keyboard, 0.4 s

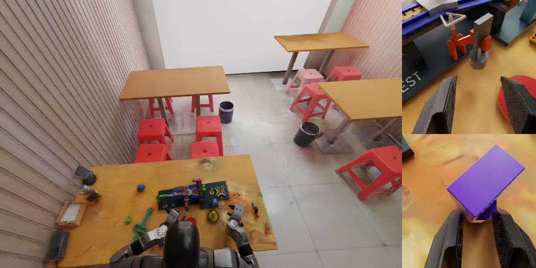R 175 1071 328, 31 71 63, 90 0 -44, 24. L -141 1020 314, 51 50 70, 81 0 -58, 41. Camera 1085, -2 74 67, 100 3 0

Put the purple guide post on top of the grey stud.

R> r3 w1 x13
